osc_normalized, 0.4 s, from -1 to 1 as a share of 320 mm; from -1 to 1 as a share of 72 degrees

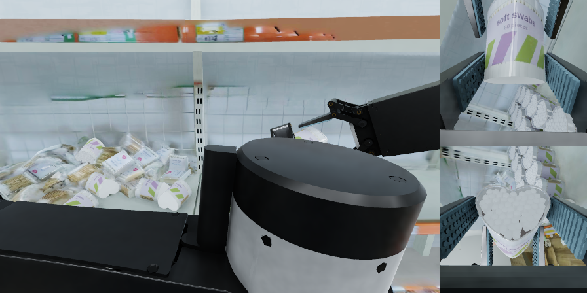R 507 -186 196, 57 72 -39, -17 -36 -92, 70. L 488 -146 183, 94 -34 -5, -18 -36 -92, 58. Base. Camera 93 0 318, 95 -1 -30, -1 -100 0

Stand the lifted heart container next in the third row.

[0.004, -0.004, 0.001, 0.004, 0.000, -0.008, -0.40, 0.000, 0.000, 0.000, 0.000, 0.000, 0.000, -0.26, 0.000, 0.000, 0.000]
